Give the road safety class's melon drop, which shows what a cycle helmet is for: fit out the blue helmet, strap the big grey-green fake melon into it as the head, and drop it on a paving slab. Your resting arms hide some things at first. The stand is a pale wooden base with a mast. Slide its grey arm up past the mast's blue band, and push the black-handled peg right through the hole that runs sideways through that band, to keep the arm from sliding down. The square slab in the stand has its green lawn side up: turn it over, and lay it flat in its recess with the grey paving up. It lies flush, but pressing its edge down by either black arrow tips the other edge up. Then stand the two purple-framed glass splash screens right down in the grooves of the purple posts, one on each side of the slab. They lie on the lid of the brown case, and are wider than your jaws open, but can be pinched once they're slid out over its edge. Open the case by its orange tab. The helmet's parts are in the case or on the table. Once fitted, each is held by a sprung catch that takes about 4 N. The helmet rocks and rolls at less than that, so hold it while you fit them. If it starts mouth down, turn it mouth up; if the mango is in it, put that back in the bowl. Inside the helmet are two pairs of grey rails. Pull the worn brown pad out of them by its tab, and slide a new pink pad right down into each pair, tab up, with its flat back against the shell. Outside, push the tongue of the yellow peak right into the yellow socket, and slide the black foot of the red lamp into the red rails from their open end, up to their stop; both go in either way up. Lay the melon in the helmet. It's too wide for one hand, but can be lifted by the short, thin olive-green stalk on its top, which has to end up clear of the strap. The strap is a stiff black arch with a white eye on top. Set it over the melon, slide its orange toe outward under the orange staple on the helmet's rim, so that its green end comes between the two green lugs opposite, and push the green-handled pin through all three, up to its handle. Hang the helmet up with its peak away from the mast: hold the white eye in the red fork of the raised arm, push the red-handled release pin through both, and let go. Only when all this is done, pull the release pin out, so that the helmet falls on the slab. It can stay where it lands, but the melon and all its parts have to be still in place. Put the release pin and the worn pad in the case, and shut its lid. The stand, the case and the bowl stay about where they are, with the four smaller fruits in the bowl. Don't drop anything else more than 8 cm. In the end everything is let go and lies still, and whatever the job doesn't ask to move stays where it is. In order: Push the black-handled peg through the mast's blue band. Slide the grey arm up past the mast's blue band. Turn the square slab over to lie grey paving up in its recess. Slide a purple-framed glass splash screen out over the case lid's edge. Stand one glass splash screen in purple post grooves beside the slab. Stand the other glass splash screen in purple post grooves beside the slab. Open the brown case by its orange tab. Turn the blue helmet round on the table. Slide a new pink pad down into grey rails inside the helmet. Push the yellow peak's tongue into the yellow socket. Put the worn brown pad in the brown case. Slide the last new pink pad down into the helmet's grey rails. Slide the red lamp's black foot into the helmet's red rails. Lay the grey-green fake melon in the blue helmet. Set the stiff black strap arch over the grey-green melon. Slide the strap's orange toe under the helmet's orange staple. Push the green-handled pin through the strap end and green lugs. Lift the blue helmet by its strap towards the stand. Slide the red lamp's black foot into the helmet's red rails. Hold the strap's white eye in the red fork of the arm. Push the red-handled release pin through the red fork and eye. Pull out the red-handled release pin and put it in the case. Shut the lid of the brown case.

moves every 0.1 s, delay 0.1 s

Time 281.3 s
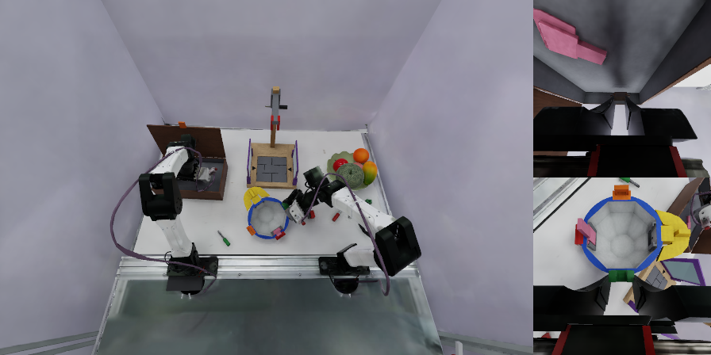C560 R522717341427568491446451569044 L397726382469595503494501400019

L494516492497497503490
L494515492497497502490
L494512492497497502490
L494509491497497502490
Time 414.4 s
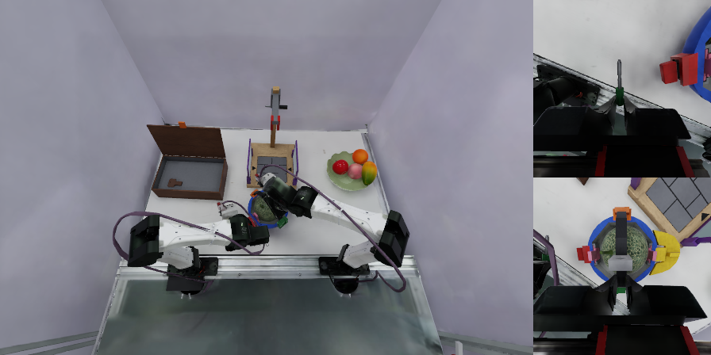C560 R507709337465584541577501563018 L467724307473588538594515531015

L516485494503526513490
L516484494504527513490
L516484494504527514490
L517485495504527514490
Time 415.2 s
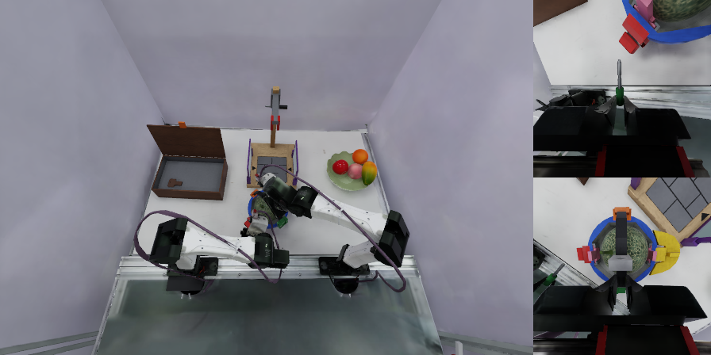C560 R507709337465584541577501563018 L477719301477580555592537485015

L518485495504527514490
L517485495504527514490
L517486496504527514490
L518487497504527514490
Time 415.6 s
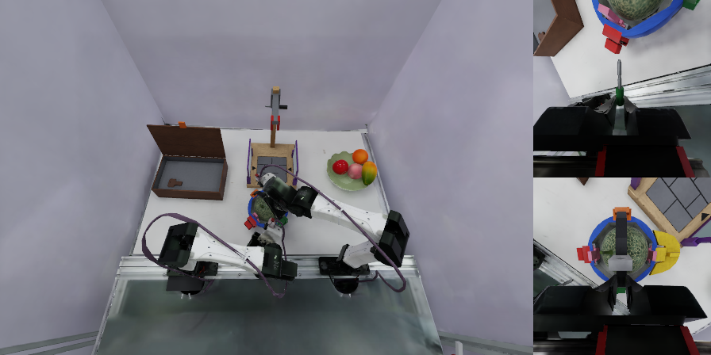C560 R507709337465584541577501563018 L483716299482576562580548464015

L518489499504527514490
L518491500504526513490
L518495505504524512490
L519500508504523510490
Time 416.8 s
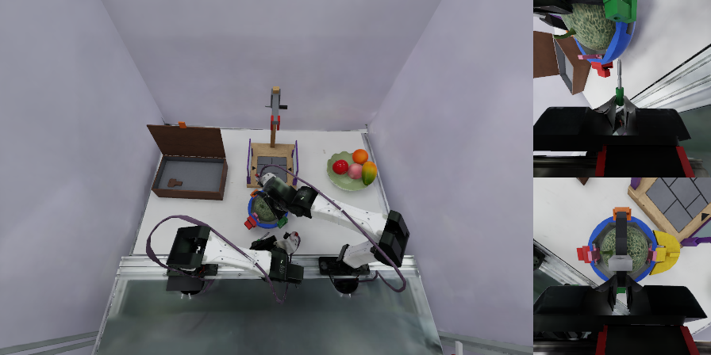C560 R507709337465584541577501563018 L490720305494571570547564439015

L510501509502501498490
L510500508
L511500508
L513500509
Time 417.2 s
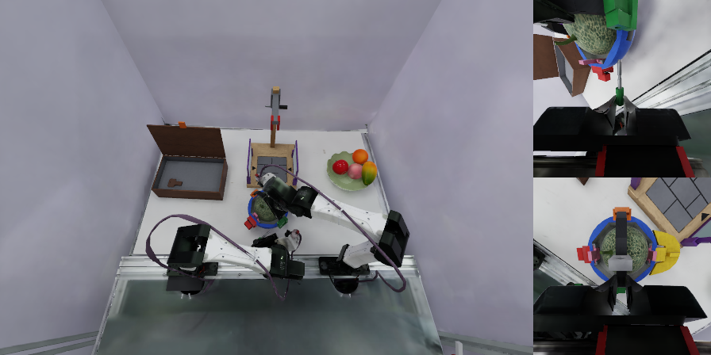C560 R507709337465584541577501563018 L491721307494571570547564439015

L513499509501500497490
L513498507501500496490
L512496505501500496490
L512496503501501496490
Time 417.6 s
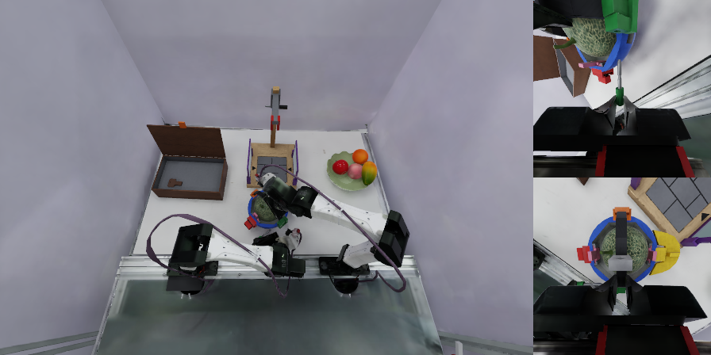C560 R507709337465584541577501563018 L491721309493571570546565439015

L512496503501500496490
L511496503502500496490
L510497503502500496490
L506498503
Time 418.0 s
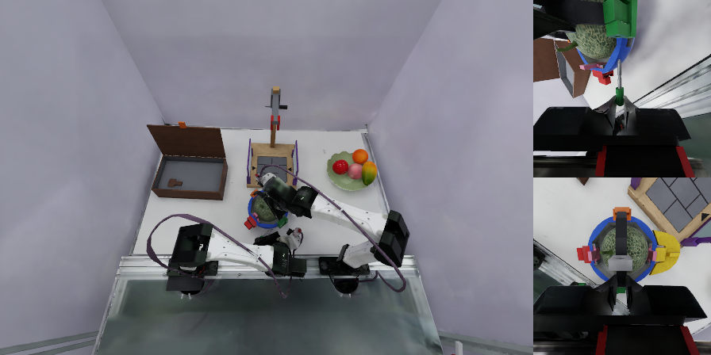C560 R507709337465584541577501563018 L493721309495571570547564439015

L502500502
hold
hold
hold
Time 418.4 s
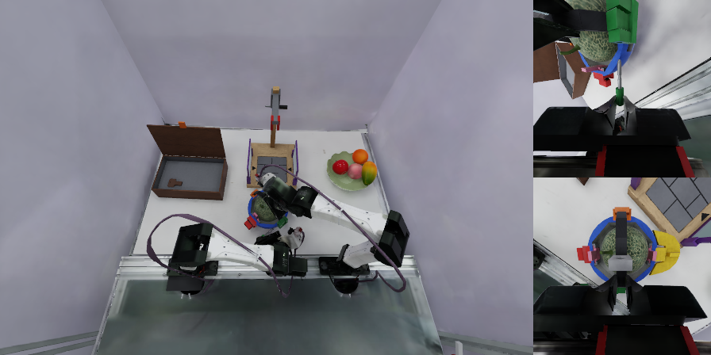C560 R507709337465584541577501563018 L494720310496570571548564440015

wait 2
L502500502
L504499503499499501490
L506499504
L508498505
L507498505499499502490
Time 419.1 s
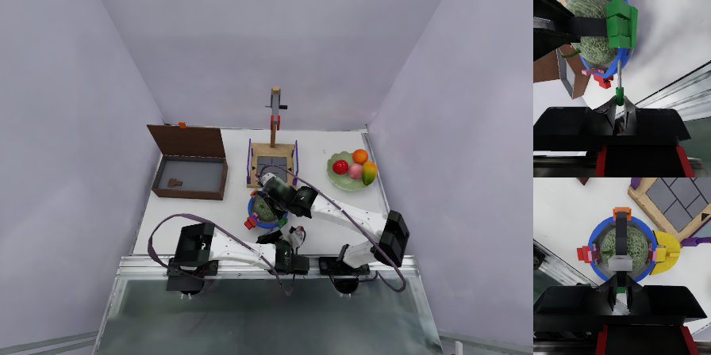C560 R507709337465584541577501563018 L496720311495570571549564440015

L507498505
L504498503
L499499501
L497499500
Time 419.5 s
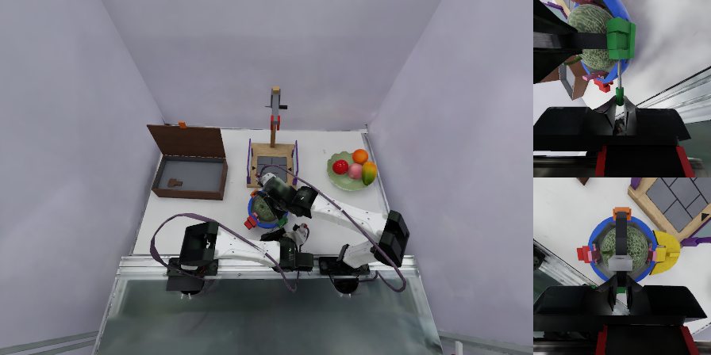C560 R507709337465584541577501563018 L499720312495570571549564440015

L497498499
L497499499
L497498499
L497499499
L497499499
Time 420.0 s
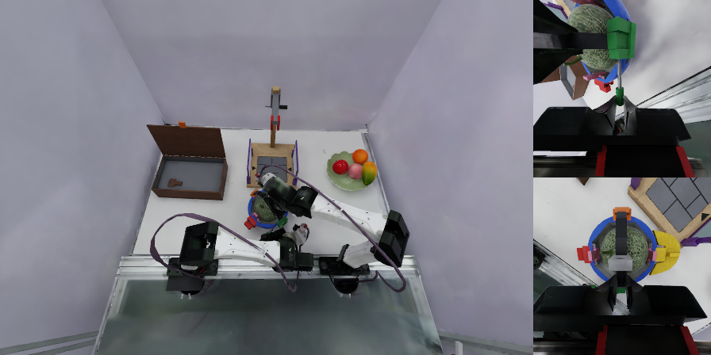C560 R507709337465584541577501563018 L498720312494570571548564440015

L498500499
hold
hold
hold
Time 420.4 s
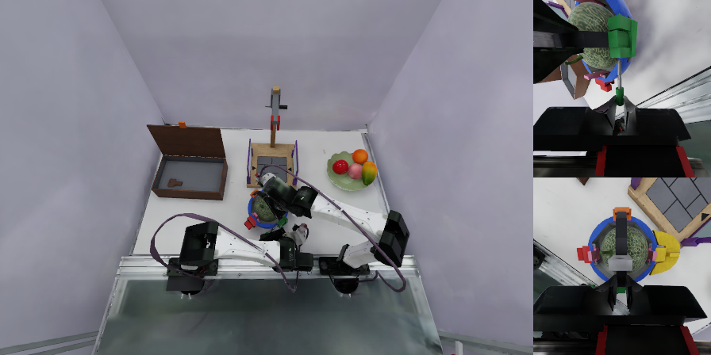C560 R507709337465584541577501563018 L498720312493570571548565440015

hold
L501500500
L501500501
L502500501499499500490
L503499502
L504500502
L503501501
L503502501500499501490
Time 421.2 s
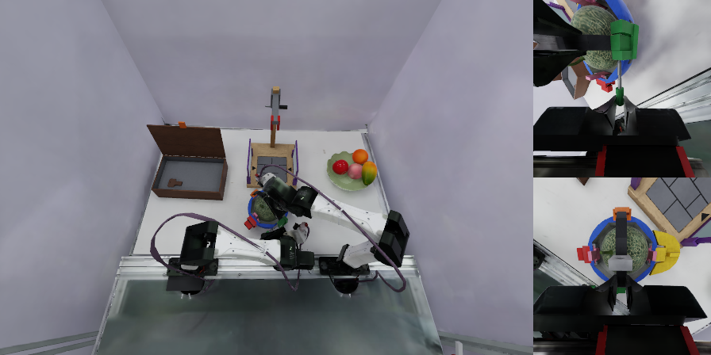C560 R507709337465584541577501563018 L498719313493570571548564440015

L505502502
L505502502
L504503502
L504502501
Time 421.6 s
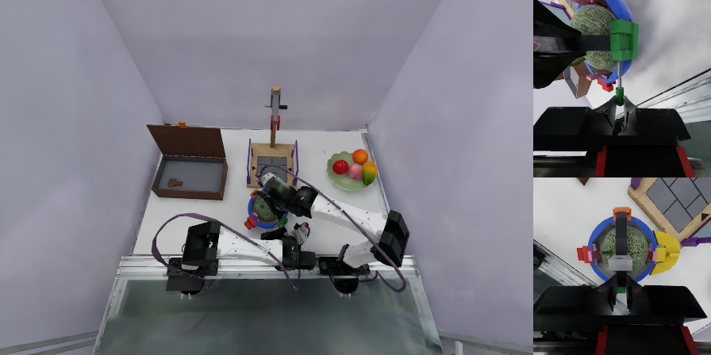C560 R507709337465584541577501563018 L498719313491570571546566441015

L504502501
L504502501
L505502501
L504502501
L504502501
L504502501
L504501501
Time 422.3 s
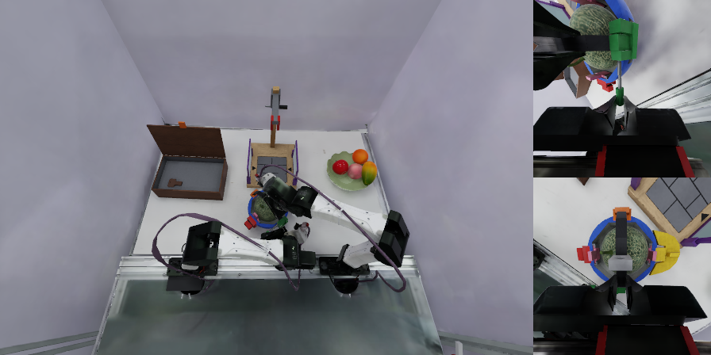C560 R507709337465584541577501564018 L498719313491570570546566441015

L504501501
L504500501
L504500501
L503500500
L503500500
L503500500
L503500500
L503500500
L503500500
L502500500
L502500500
L502500500
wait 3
L502500500500499500490
L502499501
L503499501500498500490
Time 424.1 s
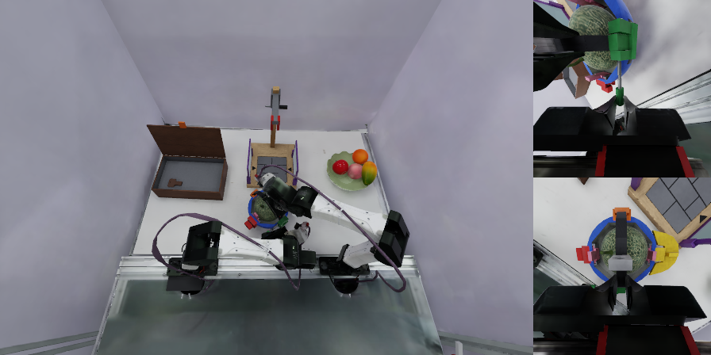C560 R507709337466584541576500564017 L499720313491571570547565441015

L503498501
R498500498 L503498501500497500490
R498500498498502502490 L504499501
R498500498498502502490 L504499501
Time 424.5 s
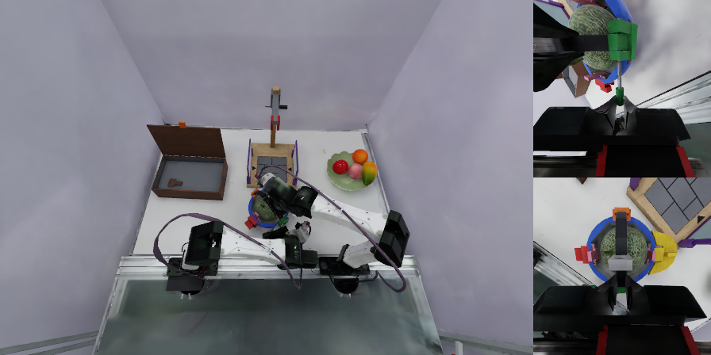C560 R507709338466584542576498565017 L500719313490571570548565441014

R498500498498502502490 L504499501
R497500498498502502490 L503499502
R497500498498502502490 L503499502
R498500498498502502490 L503499501
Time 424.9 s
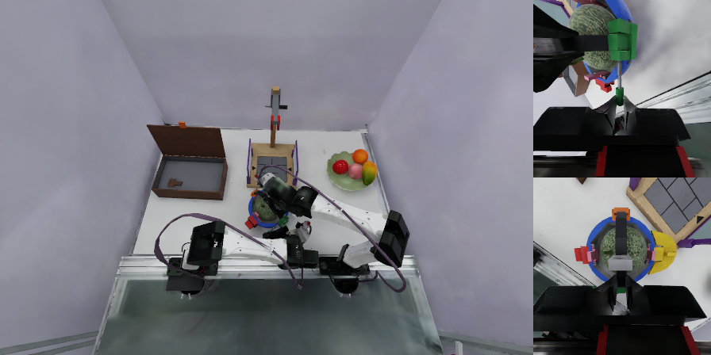C560 R507709338466584542576498565017 L500719313489571570548566442014

R498500498498502502490 L503499502
R498500498498502502490 L503499502
R497500498498502502490 L503499502
R498500498498502502490 L501499500500499500490
R498500498498502502490 L498499498500498501490
R498500498498502502490 L497499497
R497500498498502502490 L497499497
R497500498498502502490 L496498496499499502490
R498500498498502502490 L497497497
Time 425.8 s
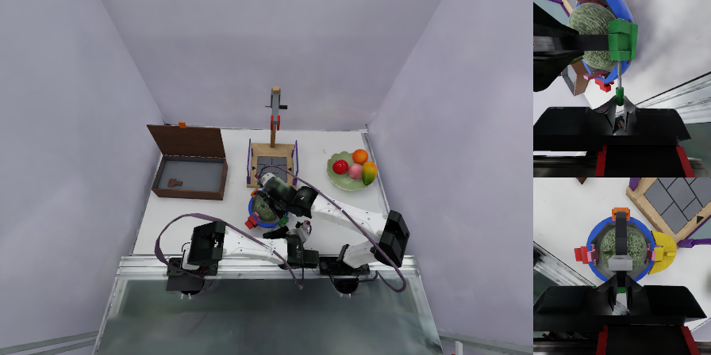C560 R508709338466584542576498565017 L500720313488571570550565443015

R498500498498502502490 L498497498
R498500498498502502490 L497497498
R498500498498502502490 L493498498500500505490
L491498497500501505490
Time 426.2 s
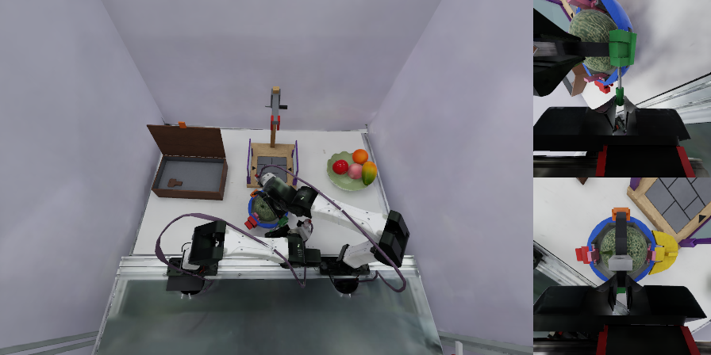C560 R507709337466584541577500564017 L502719313489571569552563443014

L490498497500501505490
L489498497499501506490
L489498497499501506490
L490498497499501505490
L490498497500501505490
L490498497500501505490
L491498497500501505490
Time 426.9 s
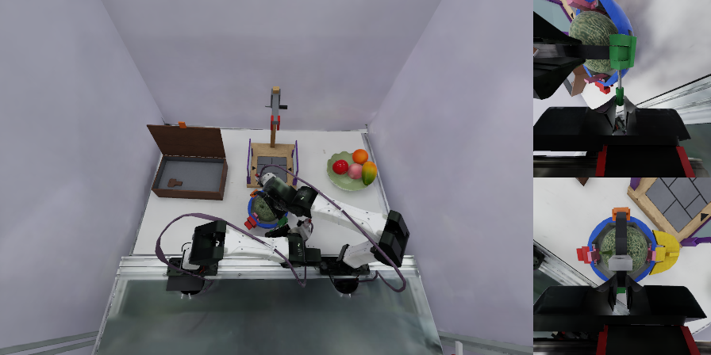C560 R507709337466584541578501563017 L502719314489571569552564443014

L492498498499500504490
L493499498500500503490
L494499499
L495499499
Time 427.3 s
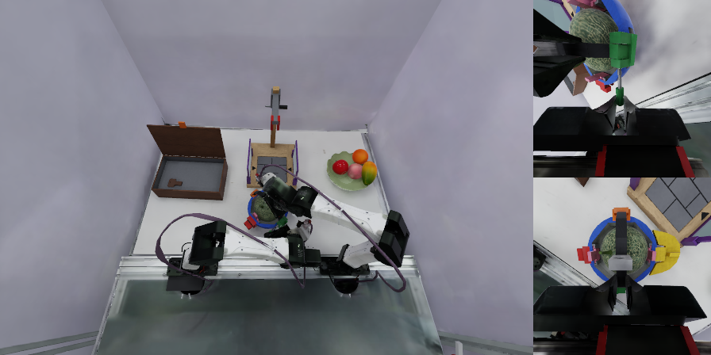C560 R507709337465584541578502562018 L501719313488571569550565443015

L496500500
L497500500
L498500501
L498500501
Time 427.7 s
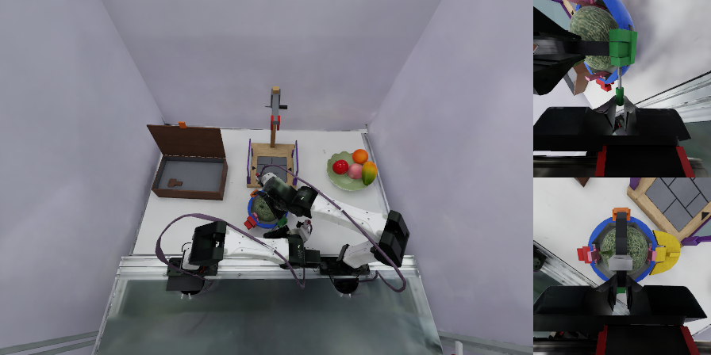C560 R507709337465584541578502562018 L501719313487571569550565443015

L498500501
L498500501
L498500501
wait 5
L502499503
L504500504
L507500506500501500490
L509499507
R500500499 L512499508501502499490
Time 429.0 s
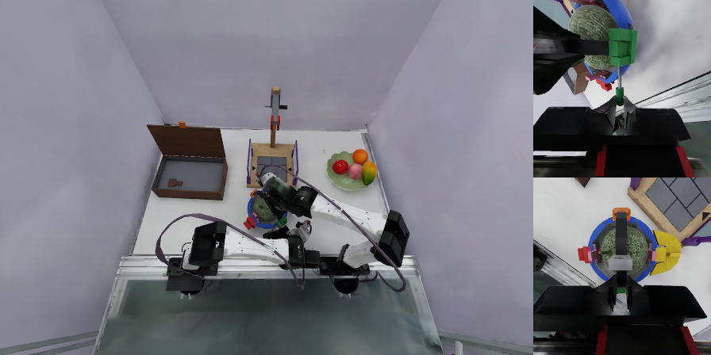C560 R506709337465584541578502562018 L500719313487571569549565443015

R499500498500498500490 L515499509501502497490
R498500497499499501490 L517499510502502495490
R498499497498499502490 L520499510502501494490
R497499497498500502490 L522499511503501492490
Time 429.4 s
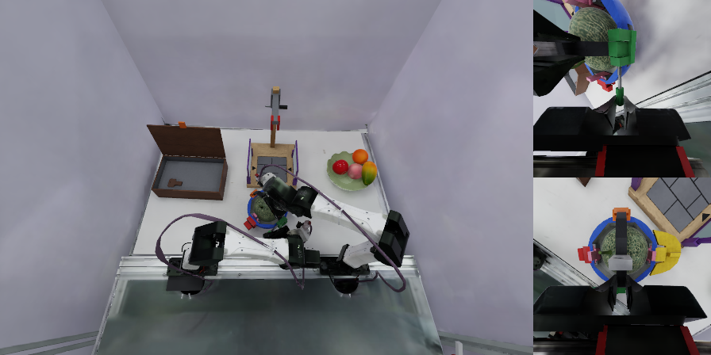C560 R506709337465584541578502563018 L500719313487571569548566442015

R496499496497500503490 L524498511503501492490
R495499495497499503490 L525498511504501491490
R494499494496500504490 L526497511504501491490
R495499494497500503490 L526497511504502492490
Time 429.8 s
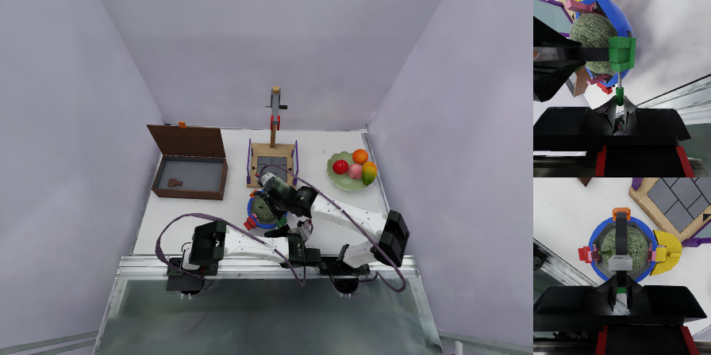C560 R506709337464584541577502563018 L502719314489571570550565442015

R495499495497500503490 L526497513503502493490
R496499496497500503490 L527498514503502494490
R497499497498500503490 L528498514503502493490
R496499497498500503490 L528499514503502493490
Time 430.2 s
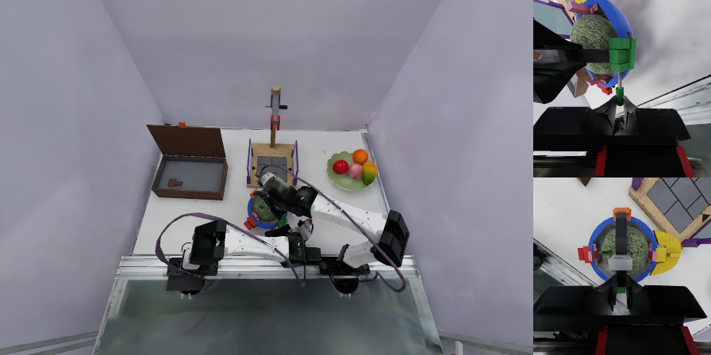C560 R507709337465584541577501564018 L502719315489571570549565442015

R496499496498500503490 L527499514503502494490
R496499496498501503490 L528500515503502493490
R496499496498501503490 L529500515502501493490
R496499496497502503490 L531501516503501492490
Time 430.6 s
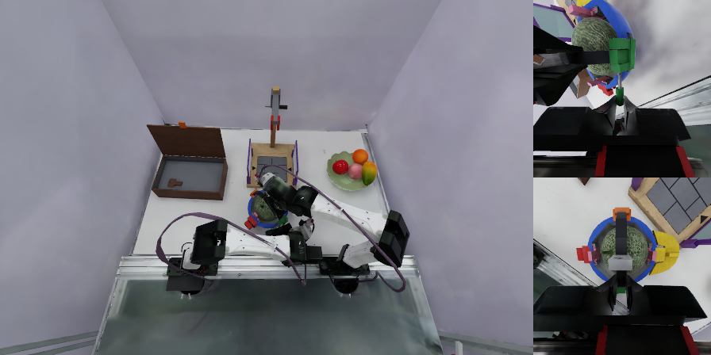C560 R507709337465584541576500565018 L503719316488571569546566441015

R495499495497502504490 L533500516503500490490
R493499494496502505490 L534501516504500489490
R492500492495502505490 L534501516504500488490
R491499491495502506490 L535500516505500487490
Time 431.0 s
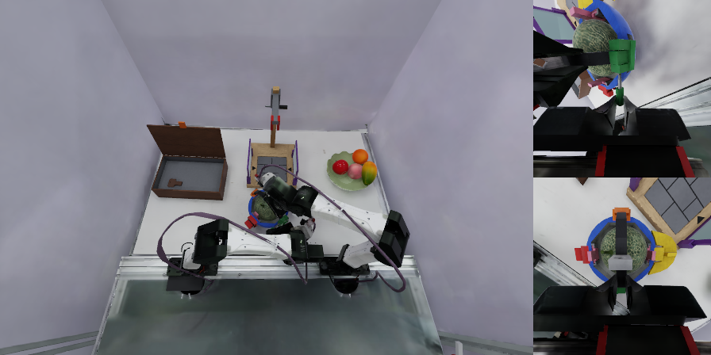C560 R507709338466584542576499565017 L503718316488571569545566440015

R491499491494502506490 L537500517505500486490
R492500492495502505490 L533501515504500488490
R494500493496502505490 L530501514504500489490
R495500494496502504490 L527501513503500490490
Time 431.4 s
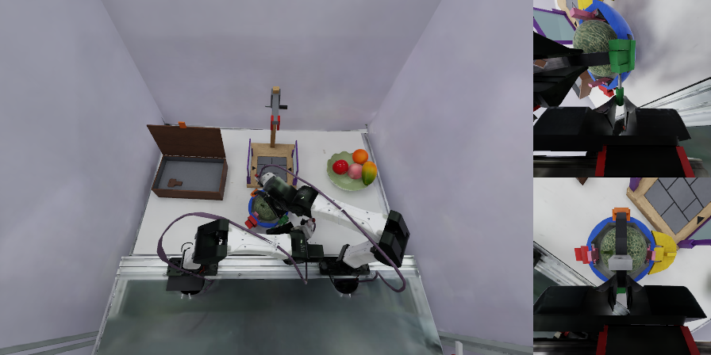C560 R507709338466584542576499565017 L503718317488571569544567440015

R496500496497502503490 L524502513503500492490
R497500497498502503490 L521502512502500493490
R498500498498503502490 L519502511501500495490
R498500498499503502490 L518502511501499495490
R498500498499503502490 L518502511501499495490
R498500498498503502490 L518502511501499495490
R498500498498503502490 L518502511502500495490
R498500497498502502490 L518503511502500495490
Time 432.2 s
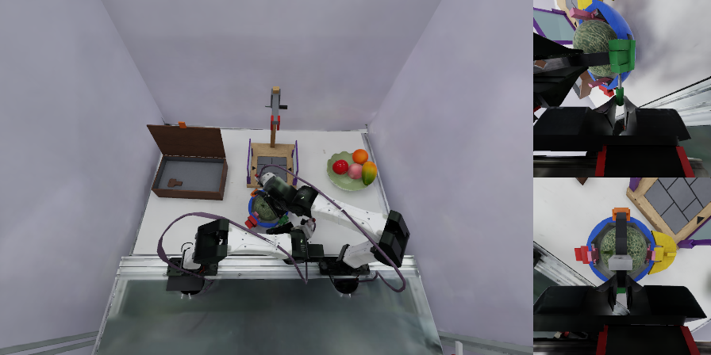C560 R507709338466584542576499565017 L503718317487571569543567439015

R498500497498502502490 L518503510502500494490
R498500497498502502490 L518503509502500494490
R498500497498502502490 L517503509502500494490
R498500496498501502490 L516502507502500494490
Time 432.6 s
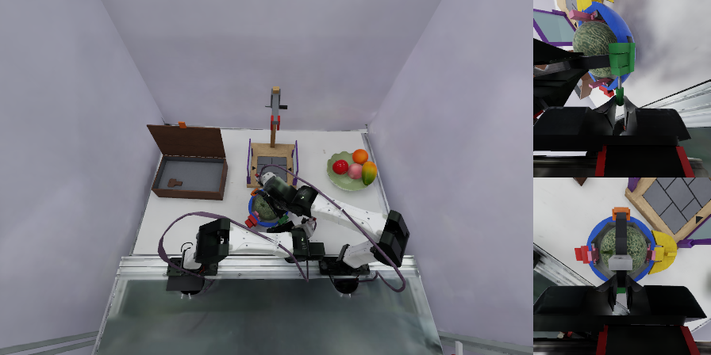C560 R508709338466584543577499563017 L505719318487571569544566440015

R498500497 L510501502501501496490
R498500496 L510501501501501496490
R498500496 L510501501502500496490
R498500496 L507500500501500497490
R498500496 L504500499500500498490
R498500496 L503500499
R498500496 L501499498499501500490
R498500496 L498499497499501501490
R498500496 L497498496
R498500496 L497499496
R498500496 L497499496
R498500496 L497499496
R498500496 L497499496
R498500496 L497499496
R498500496 L497499497
R498500496 L497499497
R498500496 L497499497
R498500496 L497499497
R498500496 L497499497
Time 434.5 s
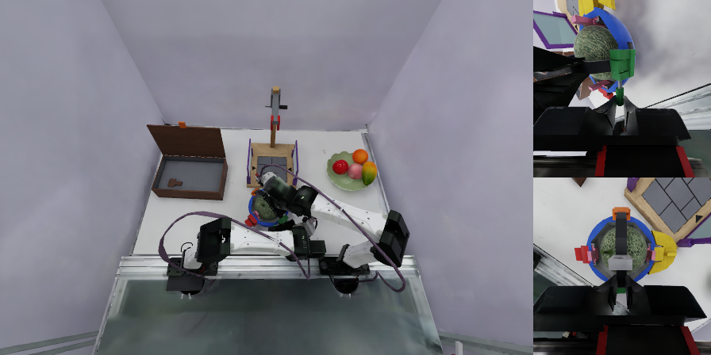C560 R508709338467584543578499563017 L505719319487571569544566440015

R498500496 L498499497
R498500497 L498499498
R498500497 L498499499
R498500497
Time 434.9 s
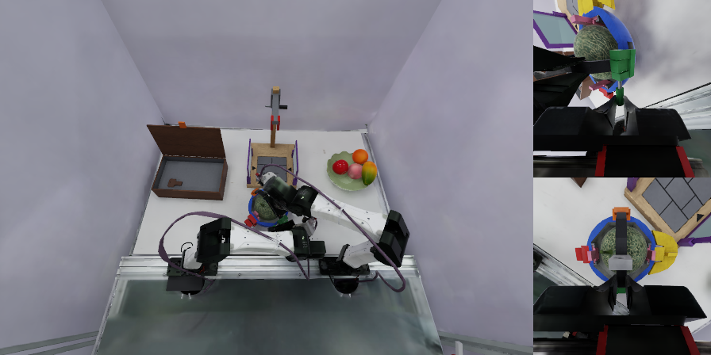C560 R507709338466584543578500562017 L505719319487571569544567440015

R499500497
R499500498
R499500498
R499500498 L500499499499500500514
R499500498 L500499499499500500512
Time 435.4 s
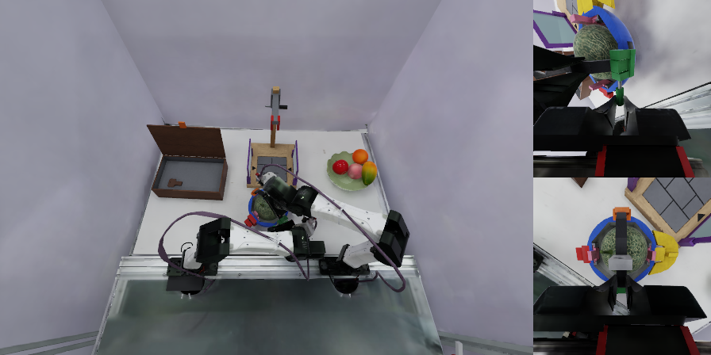C560 R507709338466584543578500562018 L505719318487571569544566439015

L500499499499500500511
R503500501
R503500502
R503500502
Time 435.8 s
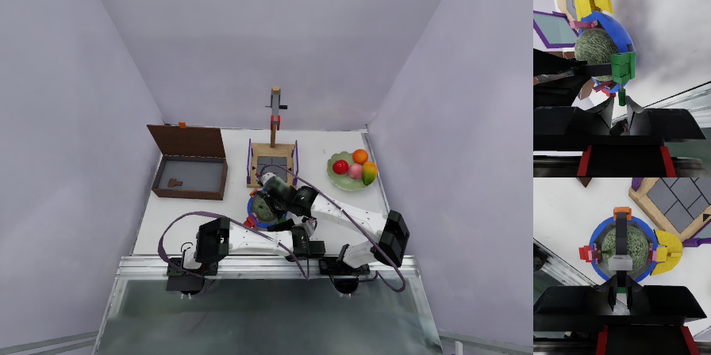C560 R506709337464584541578503563018 L505718318488572569544566439026

R503500502
R503500502
R503500502
R503500502
R503500501
R503500501
R503500501
R503500501
R503500501
R503500501
R502500501
hold
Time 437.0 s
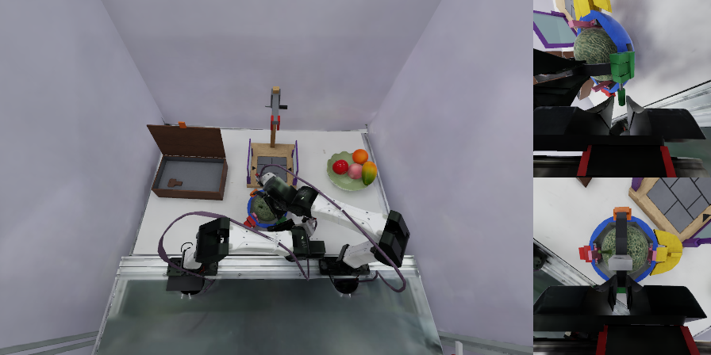C560 R506709337464584541577502563018 L505718318488572568544566439026

hold
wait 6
L499503499502500498500
L497504498504501496500
L496505498505501495500
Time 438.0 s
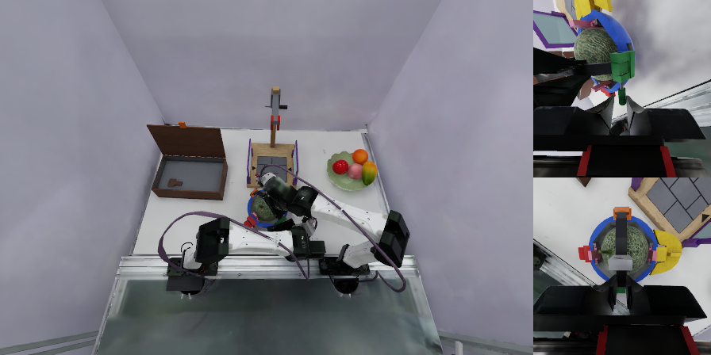C560 R507709337465584541577502563018 L505718318488572568544566439026

L494505498507501493500
L497502498509501490500
L499499499509501489500
L501498501508501491500
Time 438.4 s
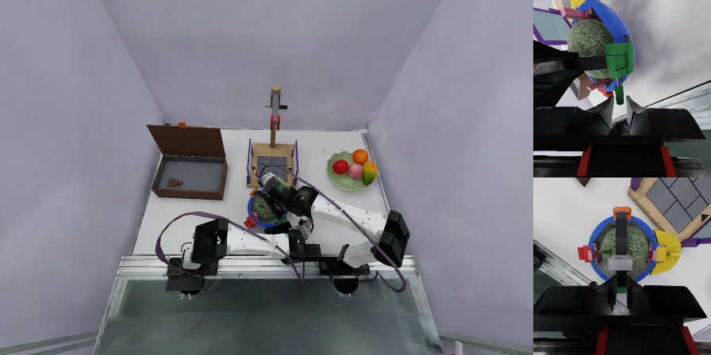C560 R507709337465584541577502563018 L502721317490571570544566440026

L503497502506500493500
L503497503505500494500
L501497502505500495500
L501497502505500496500
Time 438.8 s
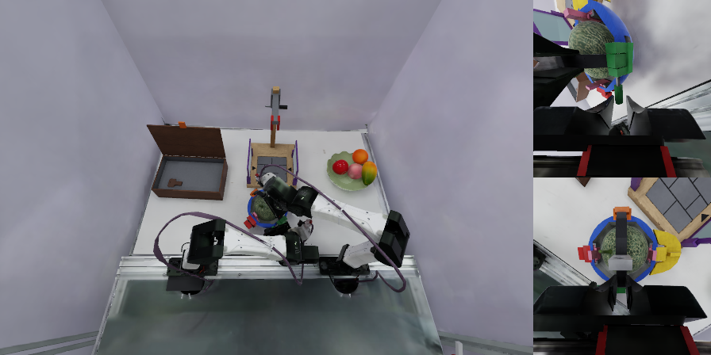C560 R507709337465584541577501563018 L502721317492570571546566440026

L500497502504500497500
L501497502503500497500
hold
hold
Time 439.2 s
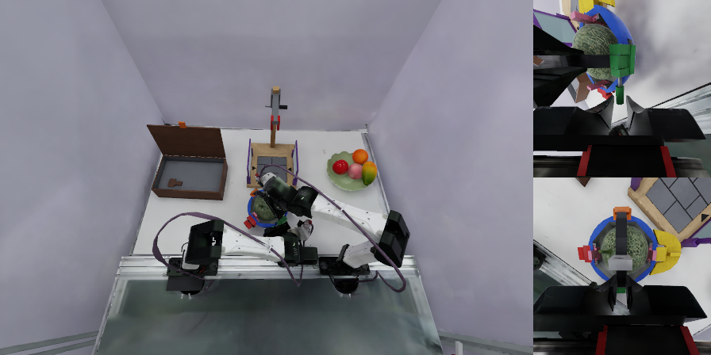C560 R507709337465584541577501563018 L502721318495567574548566443026

hold
hold
hold
hold
L499501499499500501474
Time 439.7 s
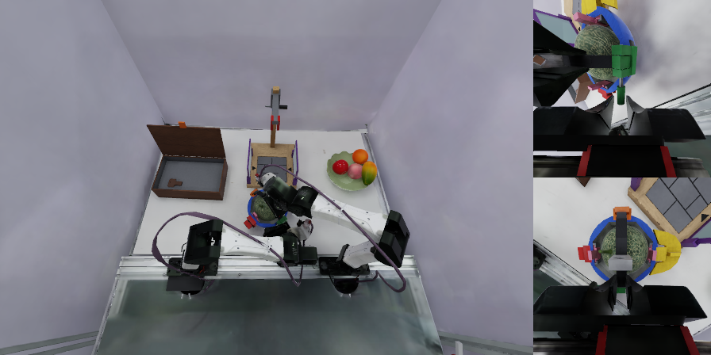C560 R507709337465584541577501563018 L503720318495567574549566443026

L499501499499500501474
L499501499499500501483
L499501499500500501486
L499501499500500501486
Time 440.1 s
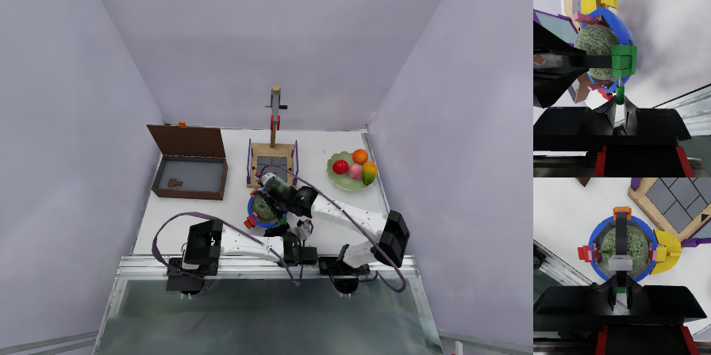C560 R507709337465584541577501563018 L503720318496567574549566443015

L499501499500500501486
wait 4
R498500498499500501490 L504500501500500499490
R496500497498500502490 L508499503501500497490
R494499495497500504490 L512498505502499495490
R492499494496500505490 L516496506503499493490
R490499492496499505490 L519495508504499492490
R488498491495499506490 L523494509505499490490
R487498490494499507490 L526493510505499488490
R485498489493499508490 L530492512506499486490
